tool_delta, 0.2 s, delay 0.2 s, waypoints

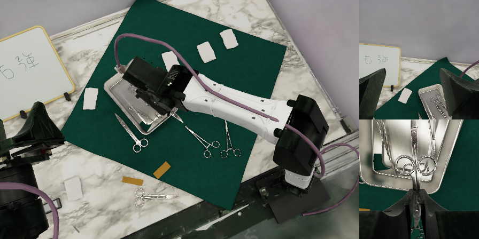R -54 684 205, -29 93 24, 61 -2 79, 12. L -287 402 95, -33 -12 94, 93 -24 30, 88. Camera 774, 0 97 22, 100 0 0

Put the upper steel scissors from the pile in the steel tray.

R544510501502494497488 L500500500
